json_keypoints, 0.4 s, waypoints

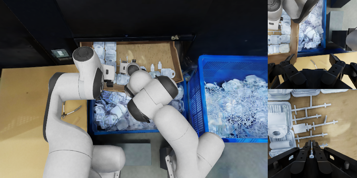R 626 66 391, 50 2 -87, 86 -14 49, 4. L 327 220 756, -1 -1 -100, -100 -1 1, 85. Camera 3 51 1622, 35 1 -94, 0 -100 -1
{"right": {"points": [566.4, 63.7, 494.8, 615.4, 67.3, 384.6, 636.3, 64.0, 396.4]}, "left": {"points": [328.1, 220.8, 875.7, 274.7, 219.3, 756.1, 379.6, 220.0, 755.3]}}

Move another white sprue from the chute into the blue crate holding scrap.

{"right": {"points": [552.0, 57.0, 508.3, 601.6, 58.9, 398.6, 619.1, 56.2, 408.3]}}
